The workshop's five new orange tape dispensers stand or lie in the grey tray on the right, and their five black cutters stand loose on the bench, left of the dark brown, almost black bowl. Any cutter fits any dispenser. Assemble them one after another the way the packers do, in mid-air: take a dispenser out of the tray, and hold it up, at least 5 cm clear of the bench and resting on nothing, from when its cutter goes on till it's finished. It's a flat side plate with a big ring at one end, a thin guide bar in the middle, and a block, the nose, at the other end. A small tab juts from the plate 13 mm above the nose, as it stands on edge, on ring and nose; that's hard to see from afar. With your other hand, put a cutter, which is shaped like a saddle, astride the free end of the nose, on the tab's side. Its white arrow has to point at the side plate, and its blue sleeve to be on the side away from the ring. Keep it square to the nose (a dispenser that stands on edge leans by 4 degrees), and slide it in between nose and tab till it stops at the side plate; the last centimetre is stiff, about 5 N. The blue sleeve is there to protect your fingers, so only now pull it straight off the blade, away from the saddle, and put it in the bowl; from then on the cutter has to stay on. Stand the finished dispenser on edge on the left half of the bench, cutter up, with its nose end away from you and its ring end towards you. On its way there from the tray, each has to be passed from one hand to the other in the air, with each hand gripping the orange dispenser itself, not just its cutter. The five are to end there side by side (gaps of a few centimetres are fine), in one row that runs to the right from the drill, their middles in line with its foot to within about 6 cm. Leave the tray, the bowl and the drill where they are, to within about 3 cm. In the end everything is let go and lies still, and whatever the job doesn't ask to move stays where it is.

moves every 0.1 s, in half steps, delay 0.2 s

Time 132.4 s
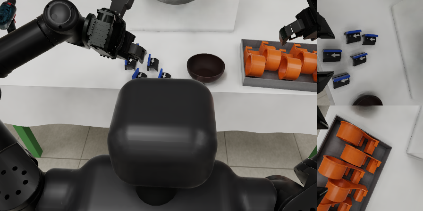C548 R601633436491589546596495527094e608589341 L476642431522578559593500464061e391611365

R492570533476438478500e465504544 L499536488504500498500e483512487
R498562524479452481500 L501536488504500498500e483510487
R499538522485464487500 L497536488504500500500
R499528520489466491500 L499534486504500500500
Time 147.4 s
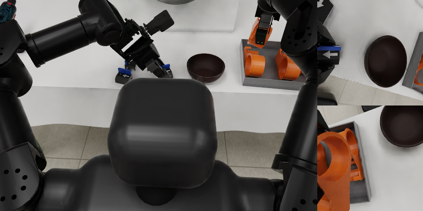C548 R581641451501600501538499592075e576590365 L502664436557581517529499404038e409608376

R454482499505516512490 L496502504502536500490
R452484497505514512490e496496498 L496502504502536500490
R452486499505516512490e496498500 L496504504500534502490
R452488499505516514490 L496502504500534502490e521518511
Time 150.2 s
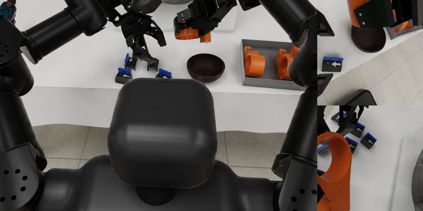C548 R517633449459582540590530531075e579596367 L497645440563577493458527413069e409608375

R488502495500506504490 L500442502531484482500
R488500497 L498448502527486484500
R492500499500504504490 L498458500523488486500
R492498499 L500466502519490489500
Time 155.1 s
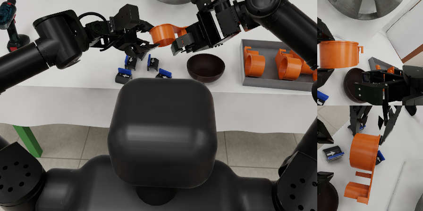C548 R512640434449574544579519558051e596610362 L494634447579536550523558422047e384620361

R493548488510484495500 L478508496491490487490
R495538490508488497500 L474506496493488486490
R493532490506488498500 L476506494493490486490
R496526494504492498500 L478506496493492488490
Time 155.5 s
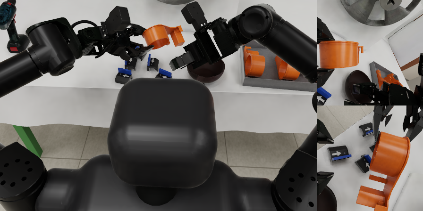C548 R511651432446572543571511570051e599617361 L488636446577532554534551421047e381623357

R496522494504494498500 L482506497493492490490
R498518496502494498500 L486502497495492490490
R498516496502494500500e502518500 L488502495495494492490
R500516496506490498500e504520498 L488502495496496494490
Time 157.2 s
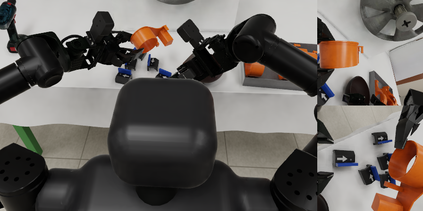C548 R509660429441570539555500583051e601624359 L480638445574526562551538423047e375626350

hold
R489518511
R475536522
R469544520
R469536516
R477526514
R483520509
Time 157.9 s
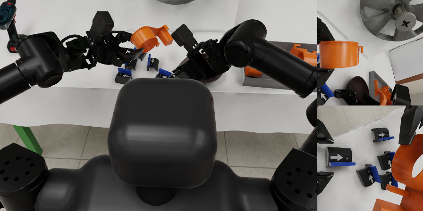C548 R505667433441570540556499583051e598626362 L480638445574526562551538423047e375626350

R492510505498500500460
R496502500498500500460
R498500502500500500460
R498500500500500500463
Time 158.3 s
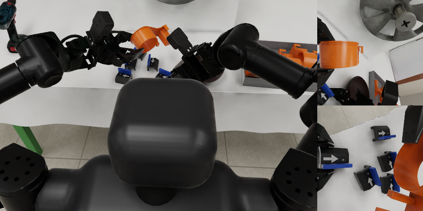C548 R502670435441571539555500583039e595628364 L480638445574526562551538423047e375626350

R498472500500500500463
R498446500500500500463
R501428508508502503490
R507432510517502507490
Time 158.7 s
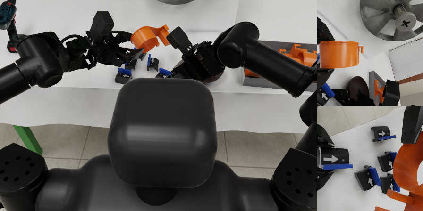C548 R502667434442571539556500583038e596627364 L480638445574526562551538423047e375626350

R515446511525504510490e531518478 L500500500500500498490
R521456517531506512490e538532469
R525458518531506512490 L498502502
R532448524533506512490
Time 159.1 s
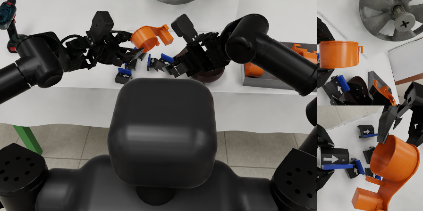C548 R504655437439562550558491581038e599626361 L480638445575525562551537423047e375626349

R530452524531506512490 L498502502500502498490
R523462520525506510490
R515470519519508513490 L496504502
R511472521515510517490 L498502502
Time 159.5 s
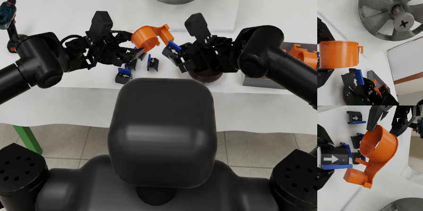C548 R510646442437543565563479575038e606631354 L480637444575524561551537422047e375626349

R507484518499512522490 L498502502
R505486516488512525490 L498502500502500500490
R501486516480510523490
R499488514475508520490e481510517 L498506502
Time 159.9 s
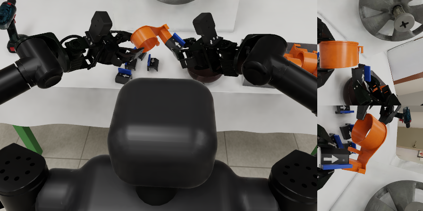C548 R512642446438532572571484569038e608634352 L480637445576524561551537422047e375627349

R499490510485506511490e485508513 L500504502
R499488510485504511490 L500504500
R499492510475506516490 L500504500
R501488510483504511490 L500504500
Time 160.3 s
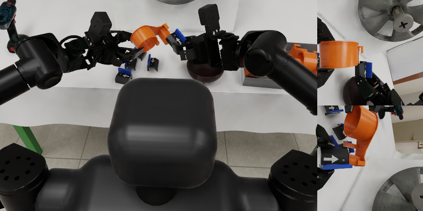C548 R512641448438535570575502566038e606636354 L480637445576523561551537423047e375627349

R499488508487502509490
R499488510483504511490 L500504500500500498490
R499490508490504507490
R498492504 L498504500
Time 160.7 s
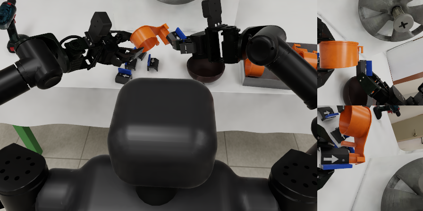C548 R512640449437539567577518562038e603635356 L480637445576523561551537423047e375627349

R498496500
R498496498
R498496500
R498496500
R498496500
R498496500
R498496500
R498496500
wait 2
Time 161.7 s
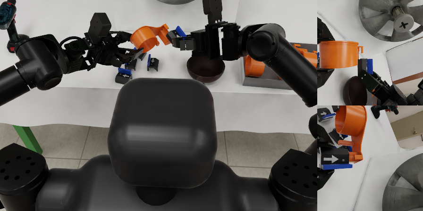C548 R512639450437540567577520560038e602634357 L480638445576523561552537423047e374627349

hold
R500504502
R498510502498498498490
R498514504
R496510502
R496508500
R494506498502502498490
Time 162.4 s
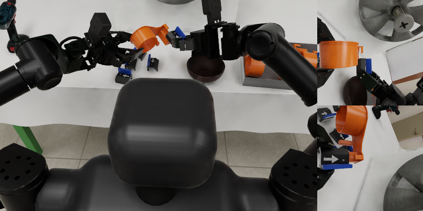C548 R511640451437541566577520561038e602634358 L480638445576523561552537423047e374627349

R494504496502502496490
R490504497505502490490
R492506501511506485490
R490510501513506483490
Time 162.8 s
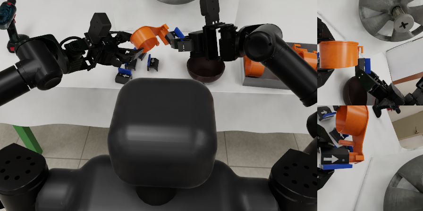C548 R511641451439541568578518560038e601634358 L480638445576523561552537423047e374627349

R492512501511506481490
R492508503509504485490
R492504507505504492490
R493502509
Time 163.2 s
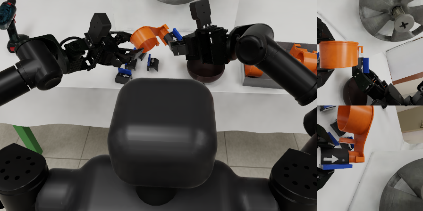C548 R509642451447542574582504557038e599634360 L480638445576523561552537423047e374627349

R493500511
R495500508
R495498508
R495498510502498500490
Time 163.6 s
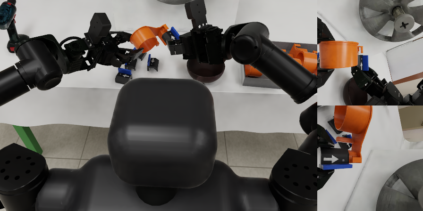C548 R508642453449542575583501556038e597633362 L480638445576523561552537423047e374627349

R495498508
R495498508
R493496511
R495498508502498500490
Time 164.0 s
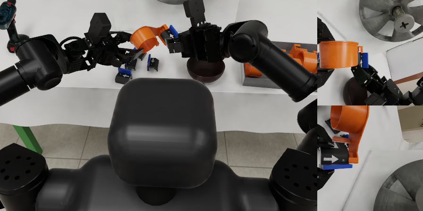C548 R507641455449542575583500556038e596633363 L480638445576523561552537423047e374627349

R495498508
R495496508
R497496508
R497496508502498500490
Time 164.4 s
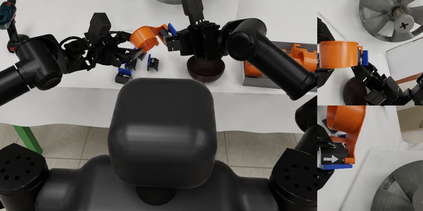C548 R506640456448541575582500557038e595632364 L479638445575522562552537423047e374627349

R495496510502496498490
R495496508
R496496506500502500490
R498496504
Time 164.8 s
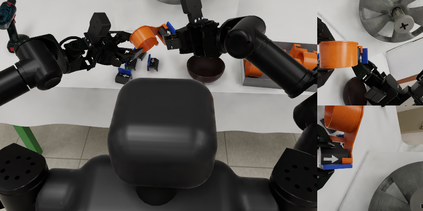C548 R505640458447541574581499559038e594631364 L479638445575522562552537423047e374627349

R498496502
R500496502
R500496502
R500496502
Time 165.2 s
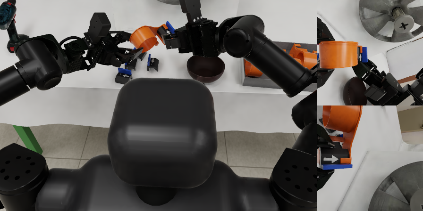C548 R504640458447542574581500558038e593631365 L479638445576522562552537423047e374627349

R500496502
R500496502
R500496502
R500496502502500500514
R500496500502500500513
R500498500500500500511
R500504496 L493498509
R501492492498502500500 L493498509
R505478490500506500500 L494498506
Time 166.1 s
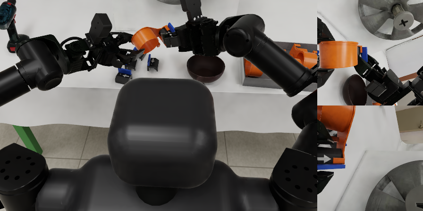C548 R504638459447540575582499558049e593631365 L481638444576523560551537422047e375627349

R507466491 L496498504
R510464493 L496498504
R515478507498500500487 L496498502
R517494517498500498487 L496498502
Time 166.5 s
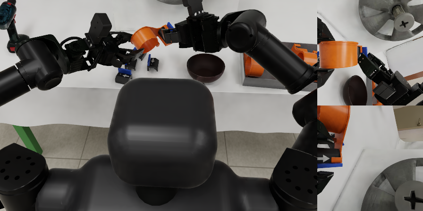C548 R505632458449540576583499556050e593629365 L480638444576523561551537422047e375627349

R511508513498500498470 L496498502
R500512506498498498476 L496498504
R498514500498498498469 L496498504
R500512500498500498479 L498498502
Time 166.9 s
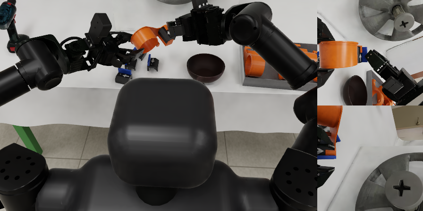C548 R508629460449540576583500556027e593626365 L480638444576523561551537422047e375627349

R500508498498500498491
R500508498
R498508500
R496506502
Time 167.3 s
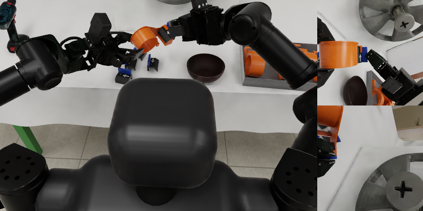C548 R508630461449540576583499556005e592626366 L480638445576523561551537422047e375627349

R498502500
R500496496
R504488494
R505478492
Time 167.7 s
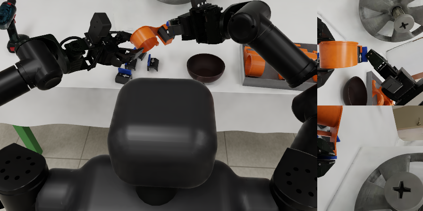C548 R507629461449541576583499556005e592625366 L480638445576523561552537423047e375627349

R507468487
R511462485
R524478476492498499496e506488496 L474504508500494498490
R538494469486496495496e512488493 L449506515498488496490
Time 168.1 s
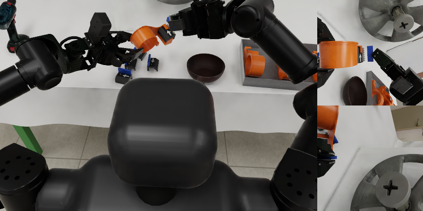C548 R508623459449541576583499556005e592623366 L480638445576523561552537423047e374627348

R544526473478494494496 L437508522498482496490
R543548477471492492496 L437506522498482494490
R545562479469494490496 L439506520498484494490
R543562479469494490496 L437506522498482494490
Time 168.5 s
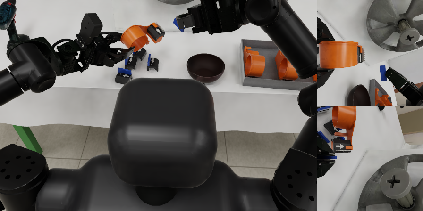C548 R514624453447551568580504560005e594619365 L471639448571522567559535427047e372627345

R543562477469492492496 L437506520498482494490
R543562477469492492496 L437506520498484494490
R545562479469492490496 L435506522498482494490
R543562477469492490496e496468498 L435508522498482496490
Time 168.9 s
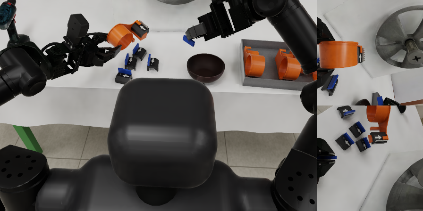C548 R522635449447567551577513563005e594616365 L458640452563520575568531434047e369627340

R537564477473492490496e498470496 L437508520498484496490
R543570481475494490496 L437508520498482494490
R535576486479496491496 L435508520498482494490
R523576488485498493496 L437508520498484494490
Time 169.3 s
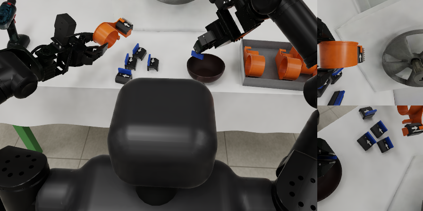C548 R529647444448579533573521565005e593612364 L446642456554519582577528442047e368626336

R511574489490498497496 L435508520498482494490
R507570491494498498496e514514493 L435508520498482494490
R506544494498500498515e513498491 L435508520498482494490
R507520491498500498515 L435508520498482494490
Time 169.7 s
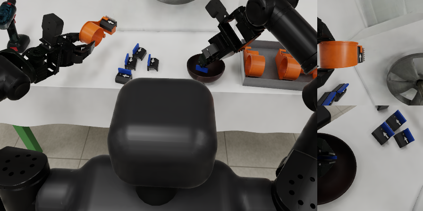C548 R533660443450582526573524564005e593614365 L433643460545519587584523451047e367626333

R506504496498500498512 L435508520496482494490
R506506496 L435508520498482496490
R506478496 L435508520498482496490
R506450496498502498500 L435508518498484494490
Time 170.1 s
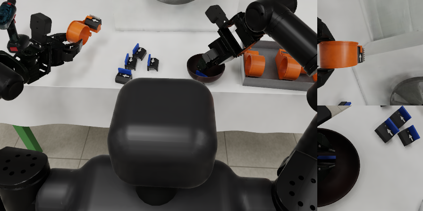C548 R533663443450583526573524564018e594613364 L421645464535519592590519462047e366626332

R520440499498510498500e495450492 L435508518498484494490
R534448496498518496500e501452486 L433508521498482494490
R560470494495526492540 L435508520498482494490
R572486491493532492540 L437508520498482494490
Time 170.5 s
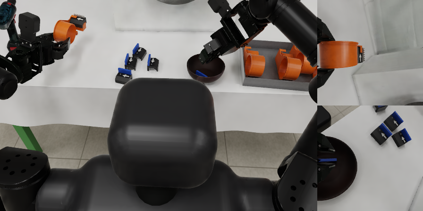C548 R535653442452583527576524561019e594607363 L408646467525520595595515472047e366626331

R576494493493534490535 L437508520498482496490e502514506
R574494491493532492517 L437508520498484496490e502514506
R573496489493532492507e524474472 L445510518498486494490
R576496491493534492500e524472470 L451512517498488496490
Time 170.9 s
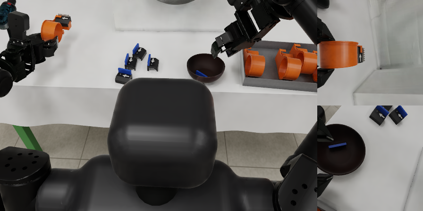C548 R549648442465587535589520542060e597603359 L396648471514521597598512484047e366627332

R577500489493534490500 L465514514500490498490
R575500489493532490500 L473516512500494498490
R563500490493528492500 L481518511
R552500492494524494500 L483518509500496498490
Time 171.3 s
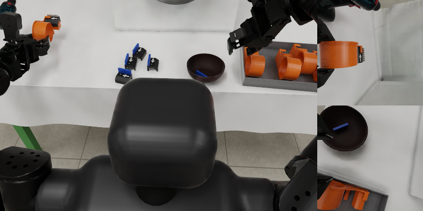C548 R563646441479589539597515518064e601598354 L387651475507522597599509491047e367629334

R544502493496518494500 L488516507
R538502493496516496500 L492514507
R530502492496512498500 L492512507
R526502492498510498500 L492512507
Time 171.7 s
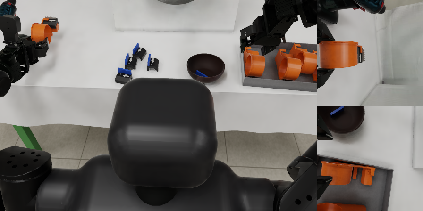C548 R573644440489591540599511502064e603596351 L385654476505522597599508493047e368630335

R522502495498510498500 L492514505
R518506493496506498500 L494514504
R510506495 L496508504
R510504495498504498500 L498502502
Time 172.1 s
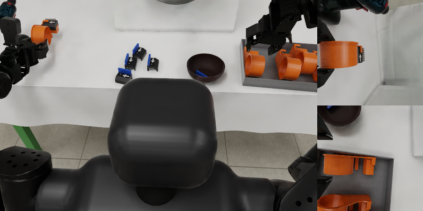C548 R578644440493592540599510494064e604596350 L384656477505522597599508493047e368631336

R512504495498506498500
R508506493
R512506493498504498500e502492494
R514504493498504498500e500490494
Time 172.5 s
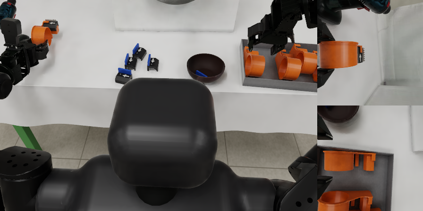C548 R580643440496592539599509491064e604595350 L384657478505522597599508493047e368632336

R510504495
R502506496
R500506496
R500506496
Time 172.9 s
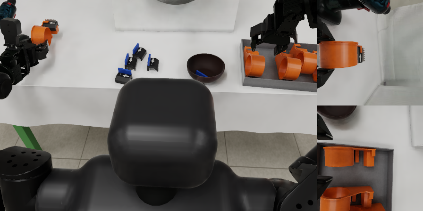C548 R582643439498592539599508488064e604594349 L383657478505522597599508493047e368632336

R500506496
R500506496
R500506496
R500506496
R498506496
R498504498
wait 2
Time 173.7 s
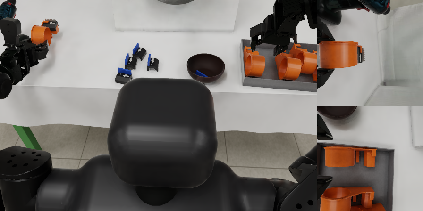C548 R581643439497592539599508488064e604594349 L383657478505522597599508493047e368632336

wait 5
R501524510 L480514501
R499546520500496500500 L462526503502502500490
R497550520 L464542500
R495542518 L478550499
R497530516 L494538500
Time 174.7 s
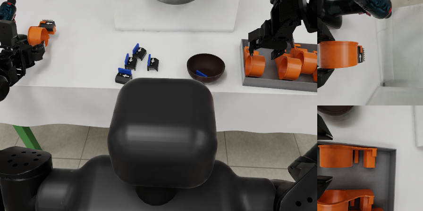C548 R582650441497592538599508490064e604596351 L379659478506520598599508492047e368632336

R499522512 L498526500
R499508508500500500460 L502510500
R498502502500498500460 L502506500
R498500502500498500460 L502506500498502500515
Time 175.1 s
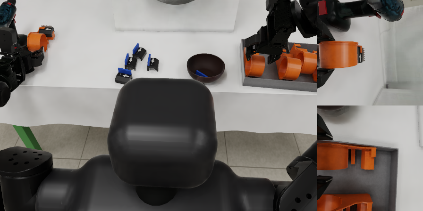C548 R581656444497592538599508490059e603599353 L377665478506520598599508492047e369634337

R500500502500500500460 L502506498498502500515
R498472500500500500460 L502506498500500500513
R498446500500500500460 L502504498500500500505
R498430504 L500496472
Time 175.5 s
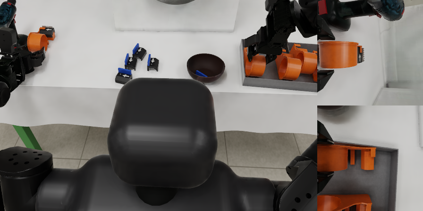C548 R581656444497593537599507491047e602599353 L377665478507520598599508492057e369634336

R498432504 L498486446
R488436505504500502490 L506480437
R476438506506498504490 L520480441500498502500
R458456507506494504490 L545482457502496504509
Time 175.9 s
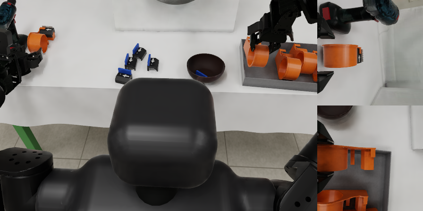C548 R580644444496593538599508491047e598594355 L376662472506520598599508492060e366631331

R446470508508494503490 L564488472504496504509
R436478506508492505490 L577488479504496504507
R434480506509492507490 L573488481504496506500
R436482508511492507490 L573486481506496506500
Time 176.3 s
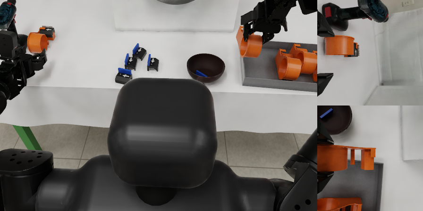C548 R572636445492591542599511495047e596591355 L384656464501516599599511497068e364627325

R434482506511492507490 L573484483506496506500
R436480506508492505490 L577484483506496506500
R436482506508492505490 L575482483506496506500
R430482507511492507490e497508508 L575482483506496504500
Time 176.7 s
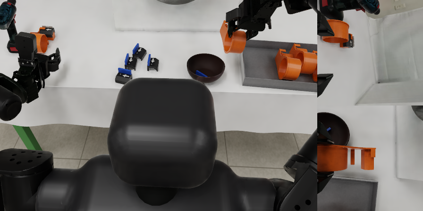C548 R559633447486587547599516500047e596590354 L397653461495511599599516503069e364628326

R432484505509492507490e497512510 L573482483506494506500
R434488504509492507490 L575486483506496506500
R434488508510492505490 L577486483506496506500
R432490507508490505490 L575488483506496506500
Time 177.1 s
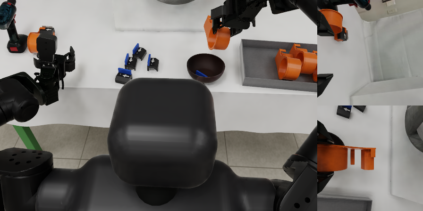C548 R546630448480584551598520506047e594591356 L411649457489506599598520509069e366631331

R432490507508490505490 L577488483506496506500e523538539
R432492507510492505490 L575492483506494506500e527544540
R432496505510492505490e491516515 L575496481506494504500
R432498505509490507490e489520517 L575498481506496506500
